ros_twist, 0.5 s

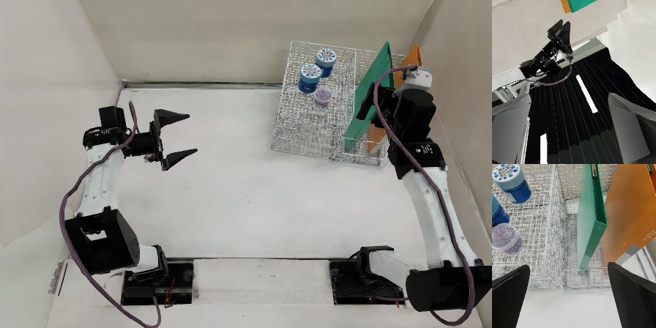R 370 -318 336, 95 -16 -26, -19 -98 -9, 87. L 295 194 314, 33 -91 -25, 91 23 35, 88. Camera -170 42 953, 51 0 -86, -1 -100 -1

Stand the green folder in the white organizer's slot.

right_twist: {linear: {x: 0.000, y: -0.001, z: 0.003}, angular: {x: 0.01, y: -0.01, z: 0.00}}
right_gripper: {position: 0.088}
left_twist: {linear: {x: 0.000, y: 0.000, z: 0.000}, angular: {x: 0.00, y: 0.00, z: 0.00}}
left_gripper: {position: 0.088}
